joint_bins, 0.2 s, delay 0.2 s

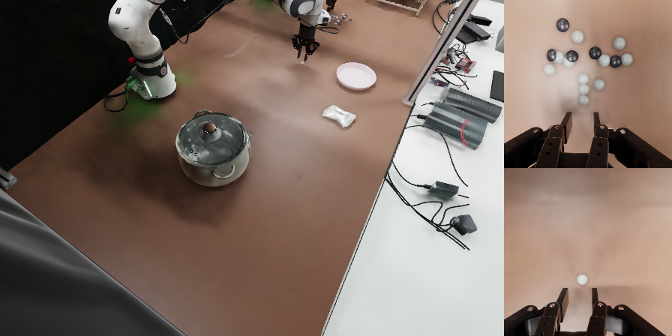R joints 27 46 25 -92 -24 133 -28, 463 -9 43, -1 0 -100, 100 -4 -1, 34. L joints 1 8 -5 -155 4 161 0, 401 500 39, -2 1 -100, -13 -99 -1, 32. Camera 857 -1143 855, -28 47 -84, 85 52 0

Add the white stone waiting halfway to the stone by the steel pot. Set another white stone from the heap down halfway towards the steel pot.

129 128 127 128 129 128 127 96 128 128 128 128 128 128 128 90
